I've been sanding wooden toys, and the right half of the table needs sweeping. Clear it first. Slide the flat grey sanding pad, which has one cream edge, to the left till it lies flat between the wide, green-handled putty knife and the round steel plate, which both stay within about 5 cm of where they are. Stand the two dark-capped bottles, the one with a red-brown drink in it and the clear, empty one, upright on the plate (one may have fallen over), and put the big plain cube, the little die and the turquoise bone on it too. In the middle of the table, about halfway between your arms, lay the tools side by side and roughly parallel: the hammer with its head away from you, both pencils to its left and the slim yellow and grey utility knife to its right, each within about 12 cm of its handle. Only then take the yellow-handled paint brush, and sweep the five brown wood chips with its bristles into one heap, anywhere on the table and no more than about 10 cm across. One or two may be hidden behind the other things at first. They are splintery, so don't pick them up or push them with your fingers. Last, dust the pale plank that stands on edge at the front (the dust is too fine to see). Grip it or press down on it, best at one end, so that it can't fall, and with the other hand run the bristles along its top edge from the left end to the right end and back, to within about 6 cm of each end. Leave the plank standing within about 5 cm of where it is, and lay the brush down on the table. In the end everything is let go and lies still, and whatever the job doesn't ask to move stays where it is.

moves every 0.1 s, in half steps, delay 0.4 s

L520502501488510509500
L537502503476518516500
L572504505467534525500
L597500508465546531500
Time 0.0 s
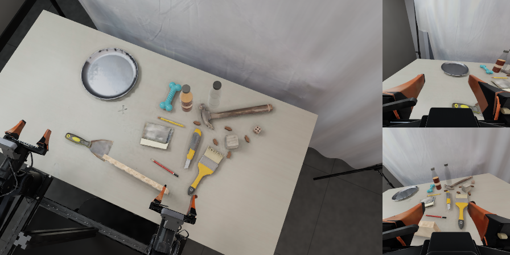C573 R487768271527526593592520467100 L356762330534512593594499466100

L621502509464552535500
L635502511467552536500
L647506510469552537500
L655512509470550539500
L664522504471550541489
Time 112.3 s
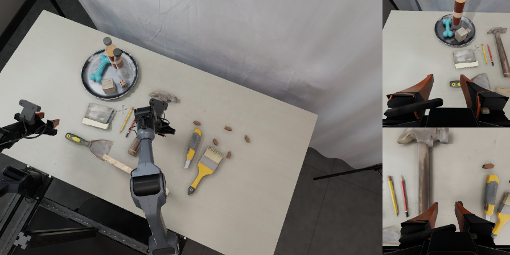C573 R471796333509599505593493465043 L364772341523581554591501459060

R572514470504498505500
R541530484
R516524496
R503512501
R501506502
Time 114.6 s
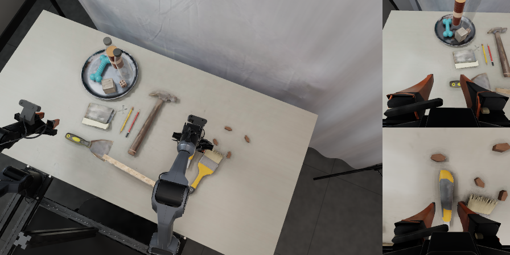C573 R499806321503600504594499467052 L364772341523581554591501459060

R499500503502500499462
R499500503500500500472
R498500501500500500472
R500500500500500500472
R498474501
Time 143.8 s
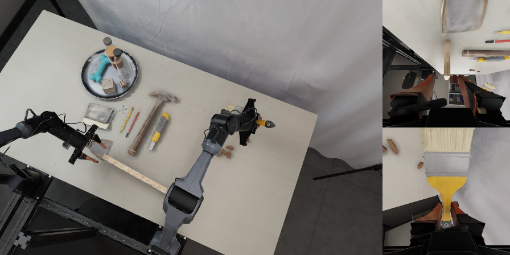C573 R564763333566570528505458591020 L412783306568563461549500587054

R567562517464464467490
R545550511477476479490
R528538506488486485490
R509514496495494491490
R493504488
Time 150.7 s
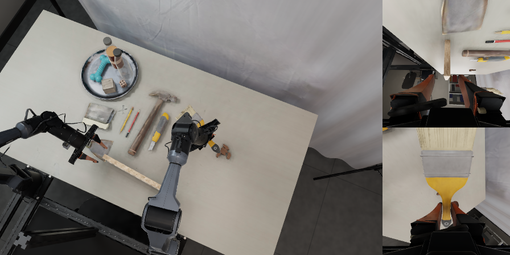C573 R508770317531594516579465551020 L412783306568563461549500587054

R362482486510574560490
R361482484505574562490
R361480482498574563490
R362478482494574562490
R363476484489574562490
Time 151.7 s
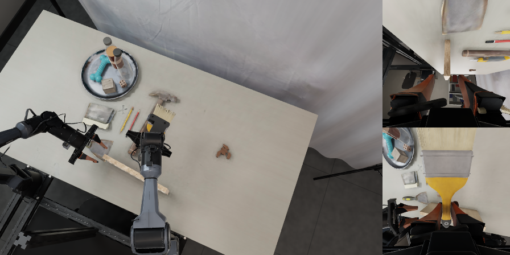C573 R453763312476595520581531449020 L412783306568563461549500587054

R368458501472568560490
R370456500470568561490
R375456498467564560490
R382456498464562558490
R398462496464552552490
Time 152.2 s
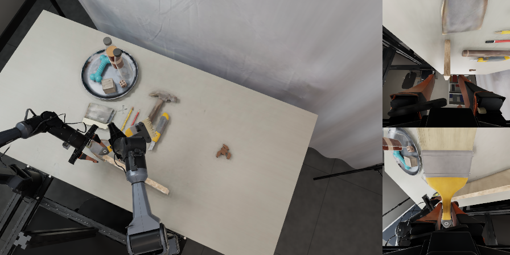C573 R426757310453585523531541414020 L412783306568563461549500587054

R412468495467546547490
R433482498473534536490
R449496500478528528490
R469502503487516516490
R483504506493510509490
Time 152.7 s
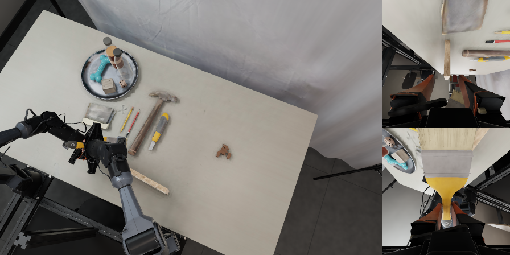C573 R404750308435571527482521404020 L412783306568563461549500587054

R492504507498506505490
R495502508
R494502507
R494500507
R494500507
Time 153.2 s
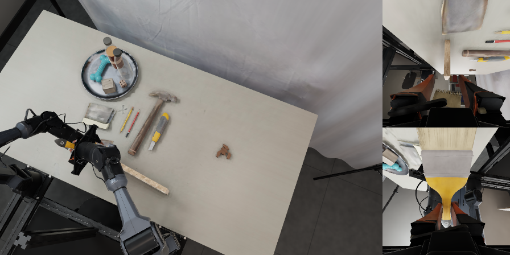C573 R398750308432567529470511405020 L412783306568563461549500587054

R494500507
R493500505
R493500505
R495500504
R496502506
R498502505
R497502503
R497502503
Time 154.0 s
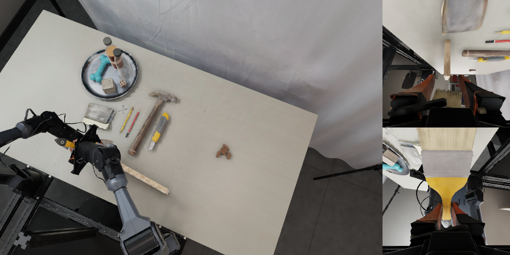C573 R398750308431566530469511405020 L412783306568563461549500587054

R497502503
hold
hold
hold
hold
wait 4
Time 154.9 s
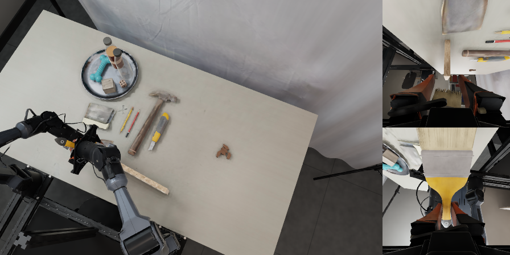C573 R398750308431566530469510406020 L412783306568563461549500587054

L511516494
L522532490
L529544487
L532548488
L527540492
L521534494
L514520497503498501494
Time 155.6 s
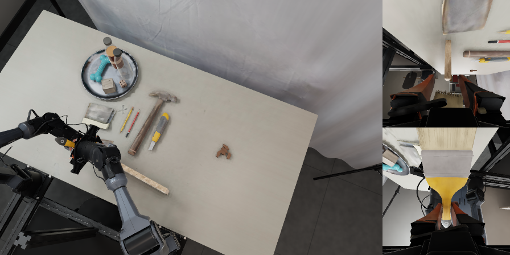C573 R398750309431566530468510406020 L414787304567562461550501587054

L508512499503498501494
L504506500503498501488
L503506501501498502488
L502506499501500502488
L502506499501500502488
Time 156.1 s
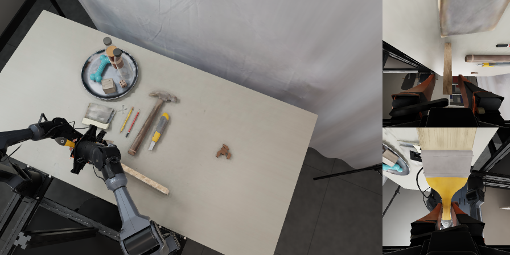C573 R398750309431566530468510406020 L418792303568563461550500587049

L502506499501500502488
L502504499501500502488
L503504501501500502488
L503504501501498502488
L503504501501500502491
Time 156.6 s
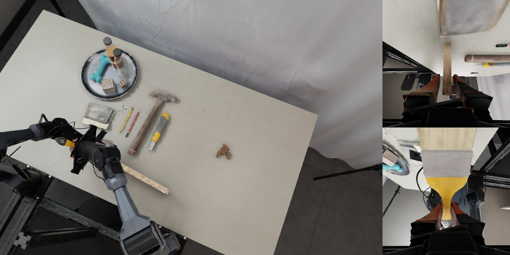C573 R398750309431566530468510406020 L418792303568563462549500587026

L502506499501500502494
L503504501501500502494
L503504501501500502504
L503504501
L503504501
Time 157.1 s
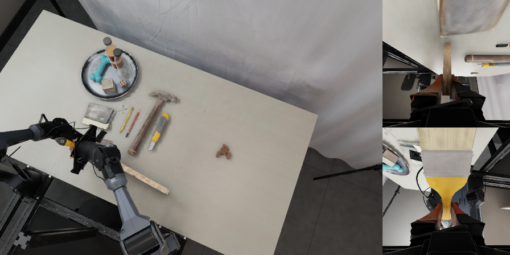C573 R398750309431566530468510406020 L418792303568563462549500587017

L503504501
L503504501
L503504501
L503504501
L500504500
L500504500
L498504501
L499504503
L499504503
hold
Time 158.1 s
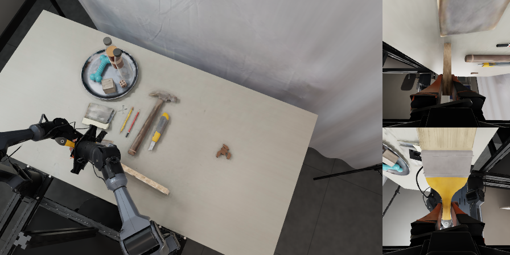C573 R398750309431566530468510406020 L418792303568563462549500587017

R502514510495506504490 L498504501
R504528522489512506490
R505544530485518510490
R512554536482522509490
R515552535484522508490
R516546530486520508490
R526532512491514505490
R539530500494510500490
R561532485496508495490
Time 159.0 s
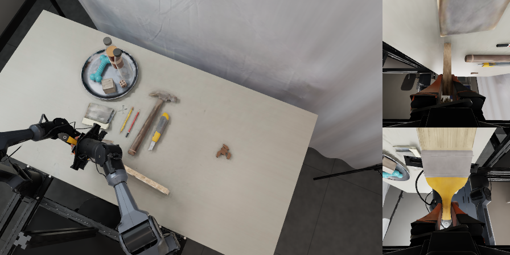C573 R397757314430564532458500409020 L418792303568563462549500587017

R577528471496508495490
R588522462496508495490
R591510459499506496490
R592510454497506497490
R592508450
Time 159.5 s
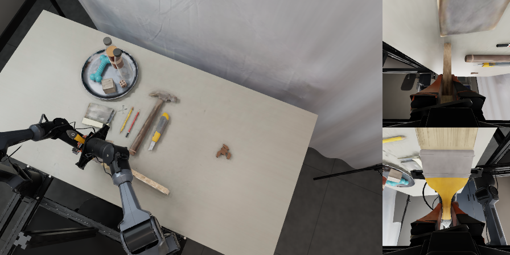C573 R405760313432564535451495413020 L418792303568563462549500587017

R589508447497504499490
R588508445497502499490
R586508446496504500490
R586506446496502500490
R578506447496502500490
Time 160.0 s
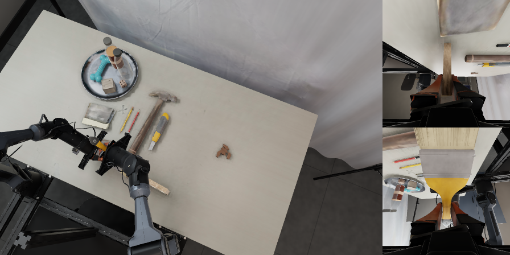C573 R424761307435565540445496417020 L418792303568563462549500587017

R573508449497500499490
R558508455
R544510460497498497490
R508510476497496497490
R479510491496494500490
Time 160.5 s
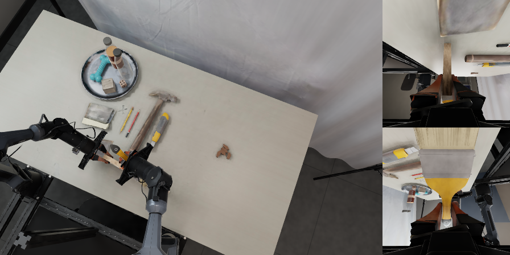C573 R442761300438565544439496421020 L418792303568563462549500587017

R451510506496492501490
R434508519498492501490
R422504532499494503490
R415502536499494503490
R412502540497496503490
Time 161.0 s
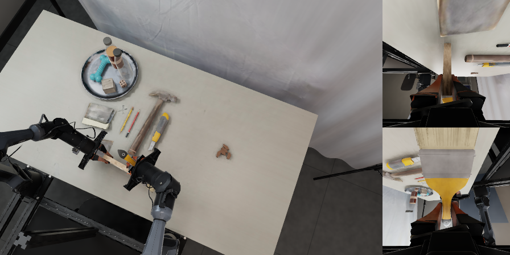C573 R443762296437566542442496419020 L418792303568563462549500587017

R412500540499496503490
R412500540499496503490
R412500540499494503490
R414500539499494503490
R414500539499494503490
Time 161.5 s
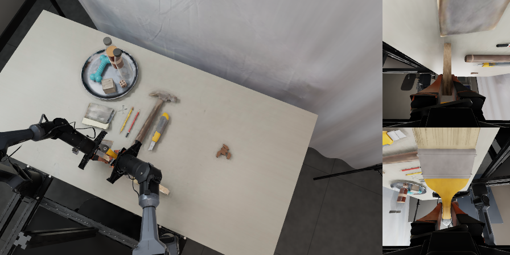C573 R426762304435565539446496416020 L418792303568563462549500587017

R417500536499494503490
R421500534500494500490
R438500528
R453502522499496498490
R476494511
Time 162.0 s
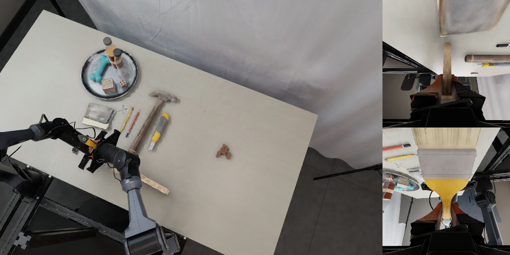C573 R407762313432564535451495413020 L418792303568563462549500587017

R487494501
R492478495500496500490
R496464491
R498452490
R502444489
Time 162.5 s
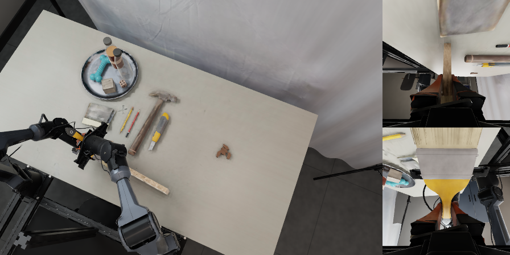C573 R399760318431564535451496413020 L418792303568563462549500587017

R504456488
R503476486
R505490490
R505494492
R505492492
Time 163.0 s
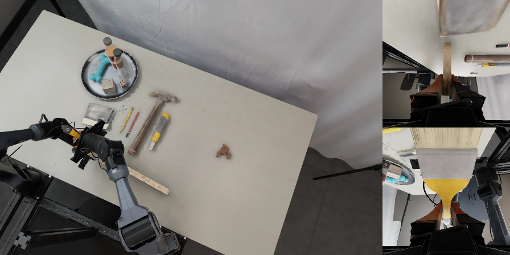C573 R398753318431563535452495412020 L418792303568563462549500587017

R505492492
R505492492
R503492492
R505492492
R504494494
R504494494
R504494494
R504494494
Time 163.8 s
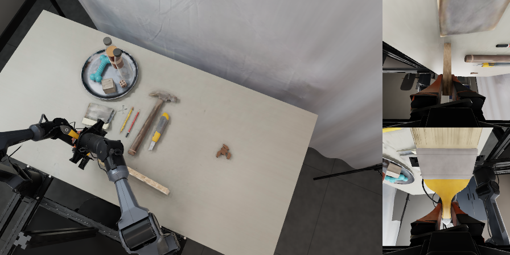C573 R398753317431564534453495412020 L418792303568563462549500587017

R504494494
R505496496
R503496497
hold
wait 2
R525496497500498496490 L501500502500500500514
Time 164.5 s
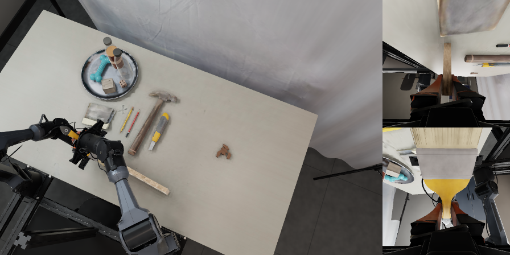C573 R398752316430564533453495412020 L418792303568563462549500587017

R550494496498498490490 L501500502502500499508
R595518490493500477490 L503496501499500498515
R628546481489502466490 L506484500498498494510
R650570473484504459490 L507480502497500493520
R661586467479506457490 L507480502499500492515
R665594467480508458490 L507480502499498492508
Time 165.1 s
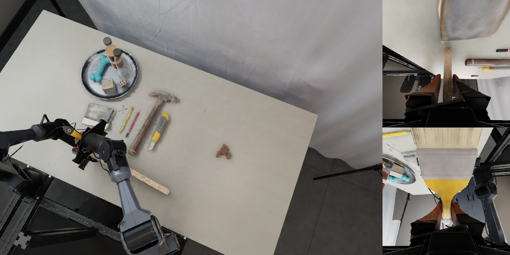C573 R405751316433567533454497412020 L417795303565566462549501587030

R663594468478508459490 L507480502499498492500
R661598467479504463490 L500472506497498493500
R658600465476502466490 L494462511497498493500
R656604466478498470490 L480448520497498493500
R653610469477498474490 L469436525498498490500
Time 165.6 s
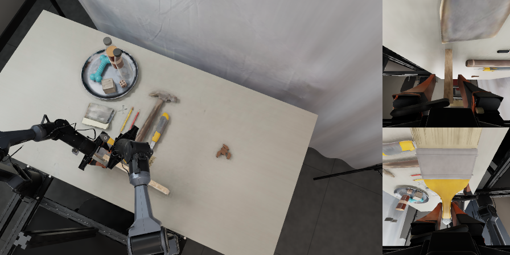C573 R438765311456585528448500415020 L417796302565566462550501587050

R646614472479498478490 L461426528498500490500
R641616476483498479490 L458420531498500490500
R621610482489496483490 L460422530499500492500
R602606482490496485490 L461426528499500492500
R571600484492496490490 L477442519499500492500
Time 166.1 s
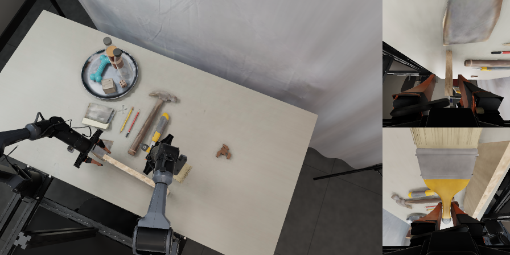C573 R469783305474595516445499416020 L411791305565566462550501587050

R546596485493496494490 L491456510499500492500
R523582487497496497490 L502466506501500491500
R509568490 L504468505501498491500
R503544492 L505468507501498491500
R499528492 L505468507501498491500
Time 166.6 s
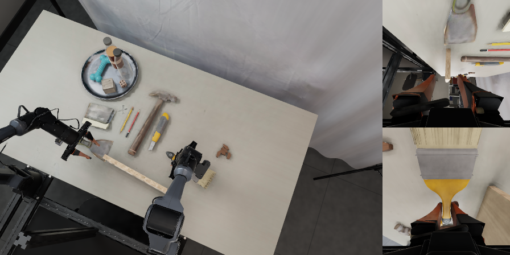C573 R489802303482598511446500416020 L404784309565565461550502587050

R499518492 L506468504501498491500
R498518490 L506468504501498491500
R498518490 L504468505501498491500
R498516490 L505470507499498492500
R498516490 L504470505499498492500
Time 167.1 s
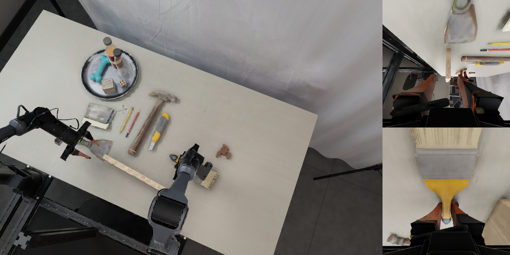C573 R490808303483598511447501415020 L404784309565565461550502587050

R498516490 L506470504499498492500
R498516490 L506470504499498492500
R498516490 L506470504501500491500
R498514490 L504470505501500491500
R498510494 L505470507501498491500
R499504498 L504470505501498491500
L504470505501500491500
L506470504501500491500
R499502498500500500518 L506470504501500491500
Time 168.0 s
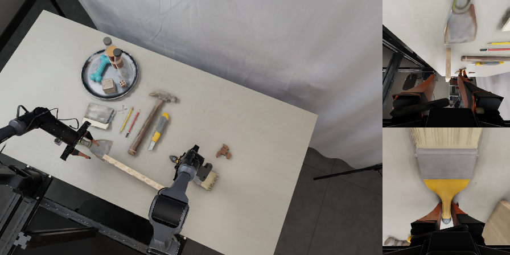C573 R490810302483598510447499415020 L404784309565565461550502587050

R499502498500500500518 L504470505501500491500
R499502498500500500514 L505470507501498491500
L504470505501498491500
L506470504501500491500
L506470504501500491500
L504470505499500492500
